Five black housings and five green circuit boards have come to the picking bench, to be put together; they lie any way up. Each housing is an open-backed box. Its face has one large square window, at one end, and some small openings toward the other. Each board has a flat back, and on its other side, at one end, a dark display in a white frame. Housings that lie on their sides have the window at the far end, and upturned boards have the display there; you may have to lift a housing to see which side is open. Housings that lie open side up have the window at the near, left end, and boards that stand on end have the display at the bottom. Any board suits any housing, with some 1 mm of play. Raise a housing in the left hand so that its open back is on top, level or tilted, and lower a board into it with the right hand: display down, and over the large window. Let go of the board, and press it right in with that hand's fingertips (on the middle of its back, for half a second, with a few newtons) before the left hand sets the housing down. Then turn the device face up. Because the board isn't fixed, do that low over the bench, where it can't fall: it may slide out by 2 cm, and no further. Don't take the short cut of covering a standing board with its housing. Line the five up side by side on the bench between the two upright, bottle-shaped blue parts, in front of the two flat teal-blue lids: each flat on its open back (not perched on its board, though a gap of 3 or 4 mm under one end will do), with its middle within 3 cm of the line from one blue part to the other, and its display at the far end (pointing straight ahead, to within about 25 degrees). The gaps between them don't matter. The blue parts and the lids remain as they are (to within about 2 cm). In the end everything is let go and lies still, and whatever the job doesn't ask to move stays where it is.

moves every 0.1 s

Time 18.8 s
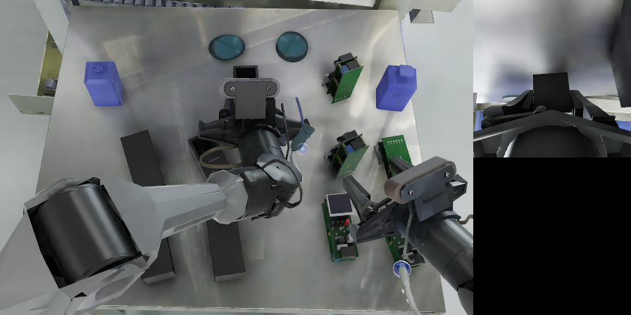C565 R550660319464548580409500459056 L508676355491556583400493494041

L500493497499500500460
L500487495499500500460
L500477489495500495490
L501467483493501490490
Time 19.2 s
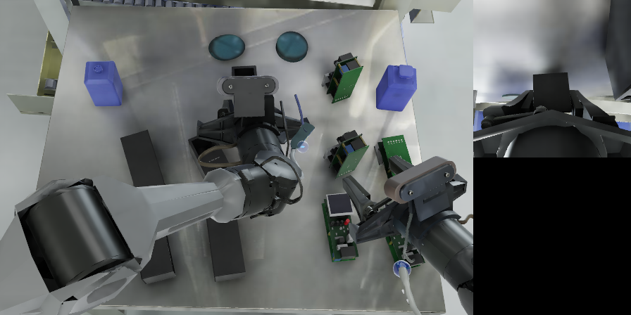C565 R550660319464548580409500459056 L507673354491559581400495493041

L503467473487501477490
L502475466482501467490
L506481458479500457490
L510482454478500451490
